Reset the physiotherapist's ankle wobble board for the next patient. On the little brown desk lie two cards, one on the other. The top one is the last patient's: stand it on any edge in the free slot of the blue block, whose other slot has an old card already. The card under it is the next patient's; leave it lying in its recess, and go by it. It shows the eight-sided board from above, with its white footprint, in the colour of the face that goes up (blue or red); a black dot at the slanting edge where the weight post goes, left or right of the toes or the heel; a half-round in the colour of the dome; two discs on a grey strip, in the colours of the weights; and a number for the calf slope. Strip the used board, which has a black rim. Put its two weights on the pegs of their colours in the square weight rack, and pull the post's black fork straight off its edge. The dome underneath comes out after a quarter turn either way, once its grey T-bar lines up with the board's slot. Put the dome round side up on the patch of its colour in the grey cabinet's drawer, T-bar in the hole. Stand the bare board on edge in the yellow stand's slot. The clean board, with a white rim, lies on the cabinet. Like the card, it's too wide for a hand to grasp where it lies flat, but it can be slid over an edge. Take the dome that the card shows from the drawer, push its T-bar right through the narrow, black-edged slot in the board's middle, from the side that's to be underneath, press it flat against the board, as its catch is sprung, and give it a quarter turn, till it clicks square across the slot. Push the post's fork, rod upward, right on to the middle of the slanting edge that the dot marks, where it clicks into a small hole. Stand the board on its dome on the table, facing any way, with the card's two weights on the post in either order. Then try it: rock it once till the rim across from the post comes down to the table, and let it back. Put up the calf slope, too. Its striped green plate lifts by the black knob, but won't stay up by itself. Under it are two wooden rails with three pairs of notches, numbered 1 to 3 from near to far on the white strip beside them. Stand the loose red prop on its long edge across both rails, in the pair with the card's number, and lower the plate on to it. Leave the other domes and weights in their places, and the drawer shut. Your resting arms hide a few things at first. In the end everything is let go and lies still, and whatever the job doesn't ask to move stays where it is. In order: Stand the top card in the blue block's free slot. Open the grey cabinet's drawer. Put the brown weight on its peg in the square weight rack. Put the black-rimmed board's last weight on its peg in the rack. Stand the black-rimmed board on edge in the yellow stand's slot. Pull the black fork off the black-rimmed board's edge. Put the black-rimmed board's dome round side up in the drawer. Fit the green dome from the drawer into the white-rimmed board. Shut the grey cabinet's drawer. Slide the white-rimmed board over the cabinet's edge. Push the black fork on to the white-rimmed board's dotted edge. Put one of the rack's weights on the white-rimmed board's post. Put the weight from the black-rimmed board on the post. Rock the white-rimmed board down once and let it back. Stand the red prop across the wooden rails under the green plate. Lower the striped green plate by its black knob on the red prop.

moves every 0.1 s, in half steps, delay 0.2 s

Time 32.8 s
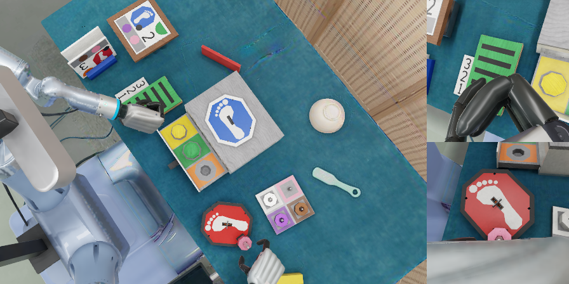C580 R528781219454573551575501566053e502677158 L456772324506586551576529442033e361694342

R497522508
R493546512500500503500
R489554514
R489552512
R489550512
R490546510
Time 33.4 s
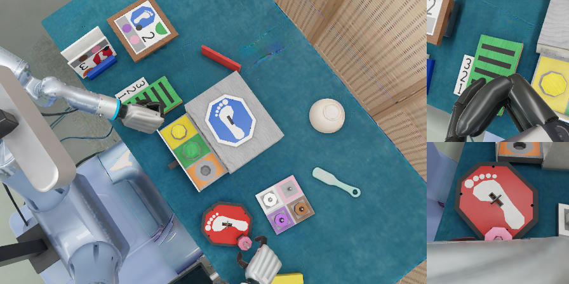C580 R526789221453573550575502566053e502684159 L456772324506586551576529442033e361694342

R495526506501500498465
R499508502500500500465
R501500498500500500486
R503500500500500500485
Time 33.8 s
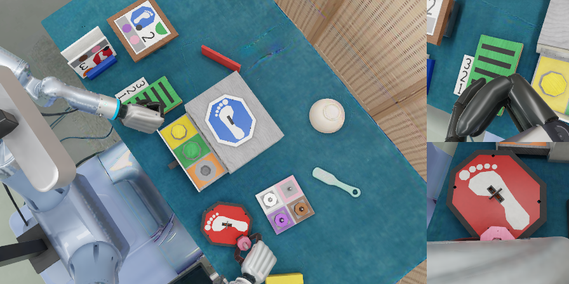C580 R525796222453573551575502566039e502692160 L456772324506586551576529442033e361694342

R502500501500500500485
hold
hold
hold
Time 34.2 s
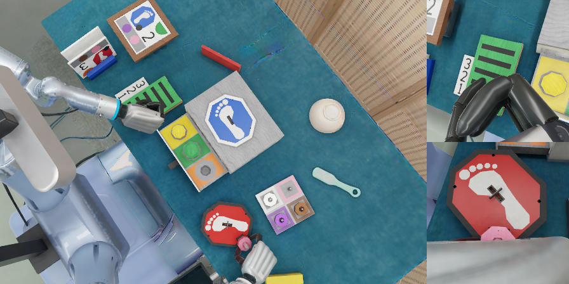C580 R525796222453572551575502566039e502691160 L456772324506586551576529442033e361694342

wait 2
R504478495
R507454490
R514442488
R511442488
R511444488
R511444488
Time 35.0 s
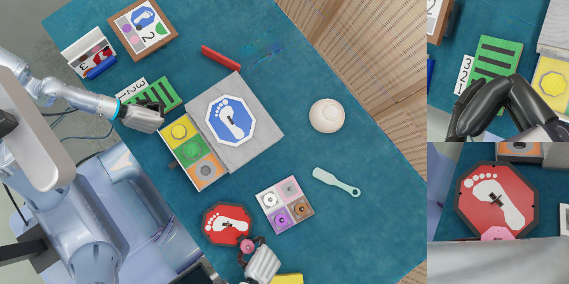C580 R527787220453572551575502566040e502683159 L456772324506586551576529442033e361694342

R509458492
R508470496
R510486507498498499490
R515496516498498496490
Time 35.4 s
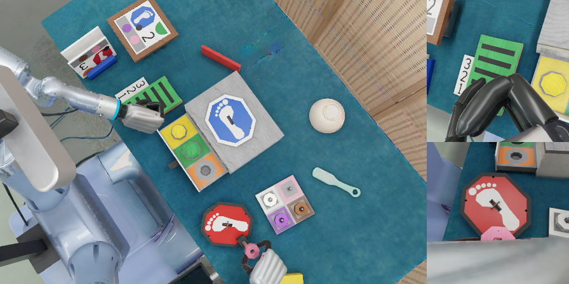C580 R529778219454572551575502566040e502674159 L456772324506586551576529442033e361694342

R529506542495496494490
R542512561493494492490
R557514590493490490490
R569520602492490487490
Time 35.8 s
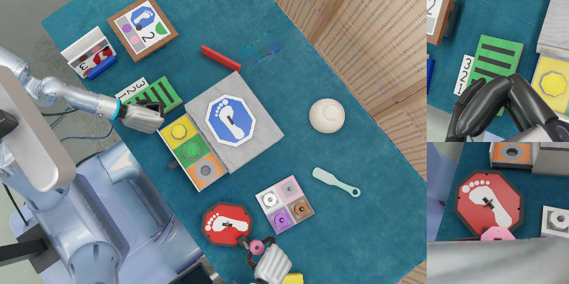C580 R533778223455576547574502567040e504674163 L456772324506586551576529442033e361694342

R574520615491488486490
R573524612490488487490
R570520610490488487490
R566522599490490487490
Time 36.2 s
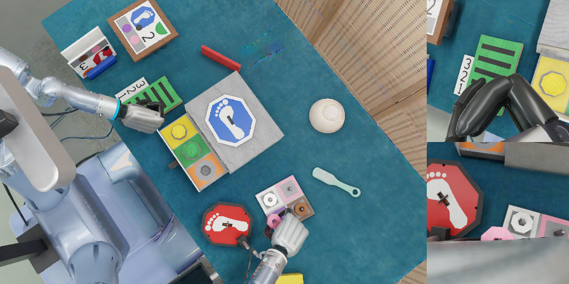C580 R547783243459583538569501572040e510679177 L456772324506586551576529442033e361694342

R549516574493492490490
R535512554495494494490
R523514532
R516516525498498496490
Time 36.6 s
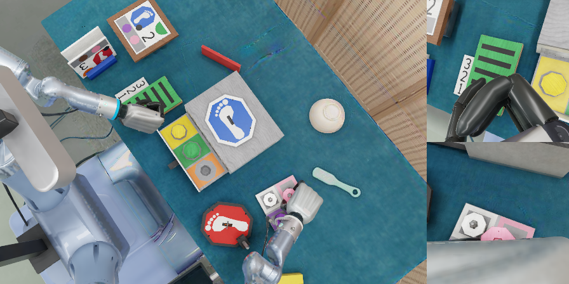C580 R559787260463588530564501576040e512687192 L456772324506586551576529442033e361694342

R509528512
R504534508
R502522501
R501508496
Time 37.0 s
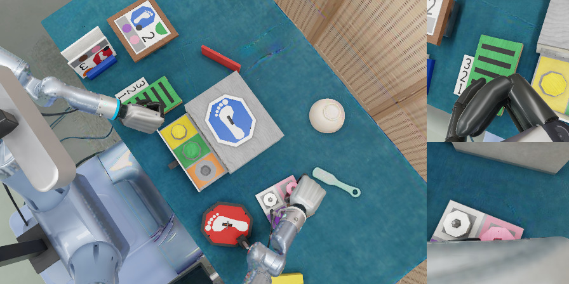C580 R561791264464589529563500577040e511692196 L456772324506586551576529442033e361694342

R502500497
hold
hold
hold
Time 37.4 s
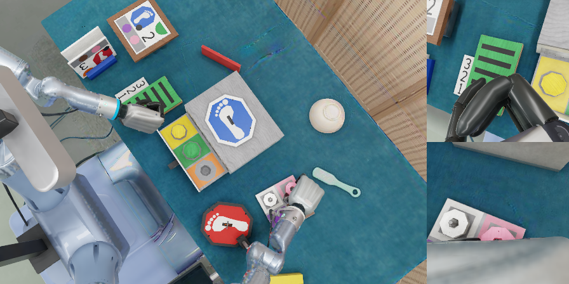C580 R561793264464589528563501577040e511695197 L456772324506586551576529442033e361694342

hold
R502504501500500503490
R500510503
R500510500
R497512500
R500514500
R500514497
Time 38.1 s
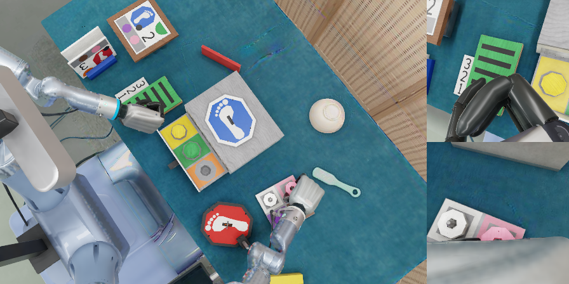C580 R561794264463588529564501577040e511696197 L456772324506586551576529442033e361694342

R500514497
R500516497
R500514497
R500514497
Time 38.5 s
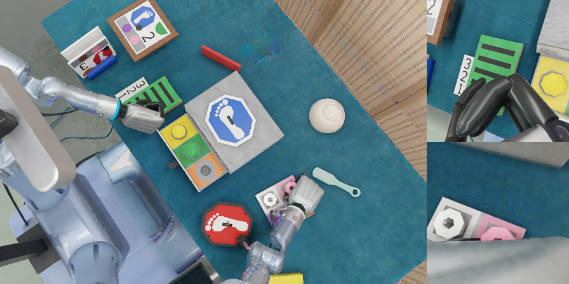C580 R562797265463588529564501577040e510699198 L456772324506586551576529442033e361694342

R500516497
R498512499
R498512499
R500514497
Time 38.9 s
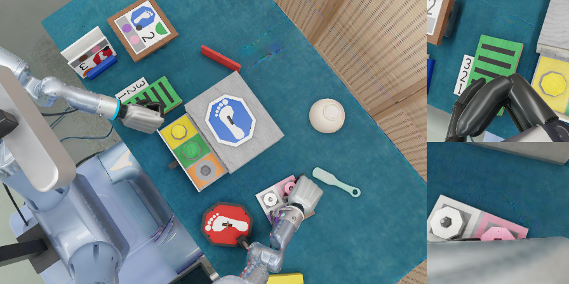C580 R561799265463588529564501577040e509701199 L456772324506586551576529442033e361694342

R500514497
R500508497
hold
hold
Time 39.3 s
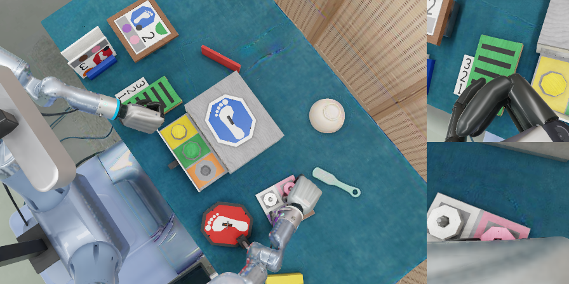C580 R561801264463588529564501577040e508703200 L456772324506586551576529442033e361694342

hold
R500502500499500502521
R500502500499500502521
R500500500498498499513
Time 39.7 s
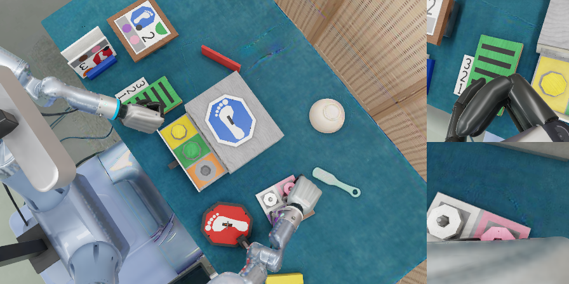C580 R561801264463588529564501577040e508703200 L456772324506586551576529442033e361694342

hold
hold
hold
hold
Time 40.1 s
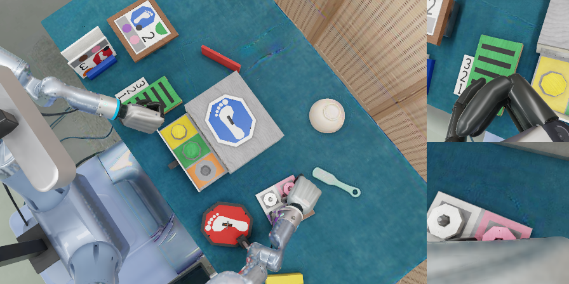C580 R561802264463588528563502578050e508703201 L456772324506586551576529442033e361694342

R503472500
R503444500
R498442503503502502479
R489460502502500504479
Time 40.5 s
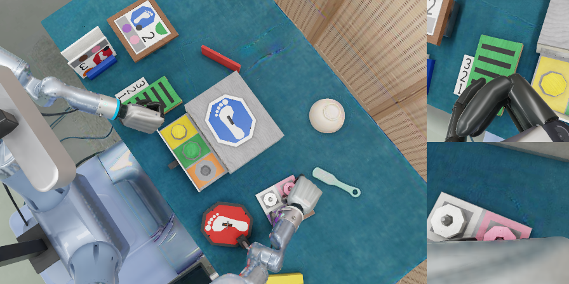C580 R562798264463589528563502578050e509700199 L456772324506586551576529442033e361694342

R473478500499498504490
R465484496496494505500
R428482499496488512500
R404476495493482512500
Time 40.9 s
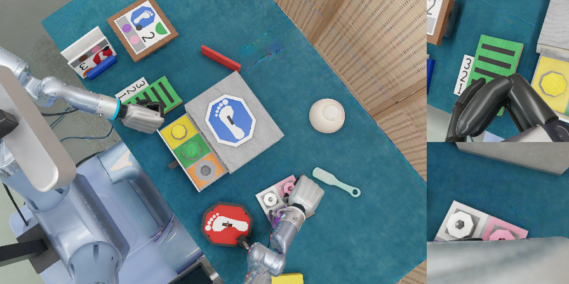C580 R559791264462588527562503578032e512691195 L456772324506586551576529442033e361694342

R378472493492480517500
R367468490491476518500
R363468490491474518500
R363468490490474517500
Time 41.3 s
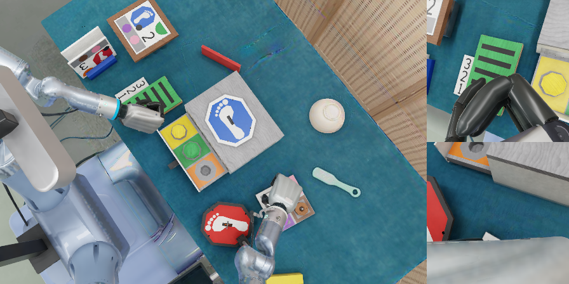C580 R539786263451585517551512585032e512680194 L456772324506586551576529442033e361694342

R361470488491474518500
R364468488491474518500
R366472485490468510500
R369474484492462501500
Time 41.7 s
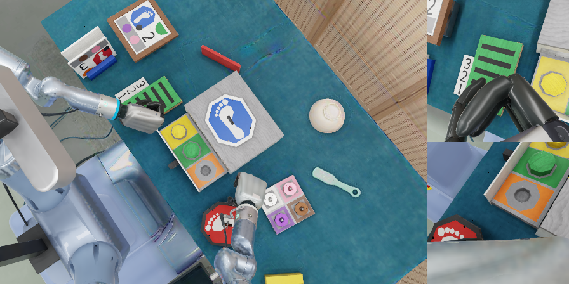C580 R511779261439579502533523592032e511668195 L456772324506586551576529442033e361694342

R404492478491452478500
R441508476490444457500
R471520476486442449500
R485524474484442448500
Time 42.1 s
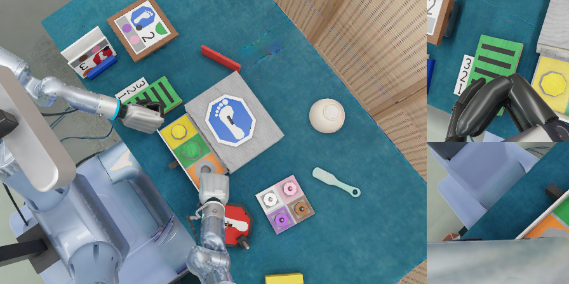C580 R490776258450584479505527596032e506659208 L456772324506586551576529442033e361694342

R496526475481442448500
R496528472477442448500
R496528475473440450500
R495528474470440453500
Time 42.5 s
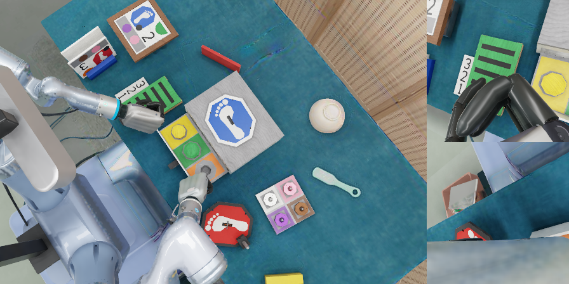C580 R488780254492591459481539590032e495657230 L456772324506586551576529442033e361694342

R499526474466440455500
R500526473461440456500
R501526476458440459500
R498528479456440462500
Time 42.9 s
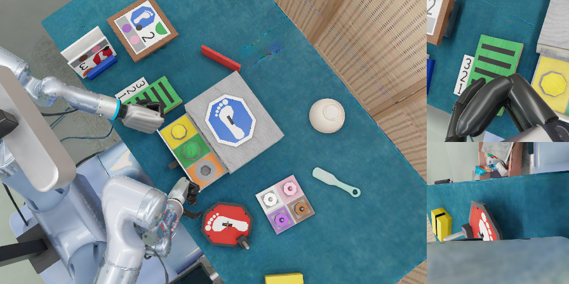C580 R488785249542575449465565567032e470665252 L456772324506586551576529442033e361694342

R499524482463452472500
R498518486471466478500
R500508493484484488500
R500502497495494496500
